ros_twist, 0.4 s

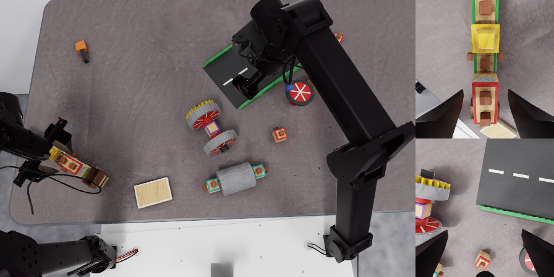R 414 -107 159, 9 16 -98, 70 -72 -5, 91. L 241 392 105, -6 -10 -99, 86 -51 0, 54. Camera 76 32 765, 30 -1 -95, -5 -100 0

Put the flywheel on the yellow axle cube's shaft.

right_twist: {linear: {x: 0.032, y: -0.213, z: -0.025}, angular: {x: -0.18, y: 0.13, z: -0.59}}
right_gripper: {position: 0.092}
left_twist: {linear: {x: 0.001, y: -0.002, z: 0.001}, angular: {x: 0.00, y: -0.01, z: 0.00}}
left_gripper: {position: 0.054}
